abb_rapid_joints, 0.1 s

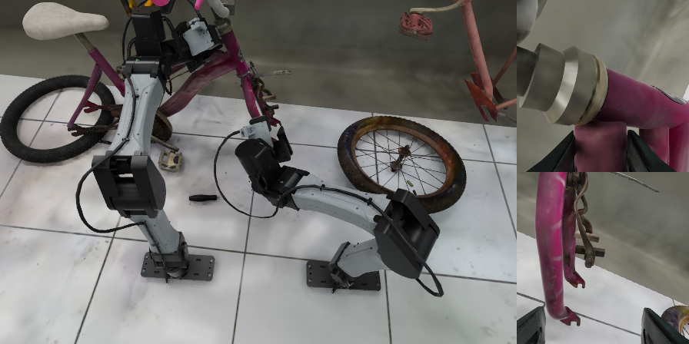R joints 57 77 49 0 56 0, 312 -11 241, 96 -5 -27, 6 -92 39, 63. L joints 3 97 100 -24 43 55, 482 141 395, 72 -64 -26, -63 -45 -63, 33. Camera -188 -11 918, 49 3 -87, 6 -100 0
T_ROB_R: MoveAbsJ [56.8,77.5,49.0,0.0,56.1,0.4], vmax, fine, tool0;
T_ROB_R: g_MoveTo 63.0;
T_ROB_L: MoveAbsJ [3.5,96.8,99.9,-23.7,43.1,55.1], vmax, fine, tool0;
T_ROB_L: g_MoveTo 33.1;

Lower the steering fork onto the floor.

T_ROB_R: g_MoveTo 61.7;
T_ROB_L: MoveAbsJ [3.4,96.8,100.3,-24.1,43.0,55.1], vmax, fine, tool0;
T_ROB_L: g_MoveTo 0.4;
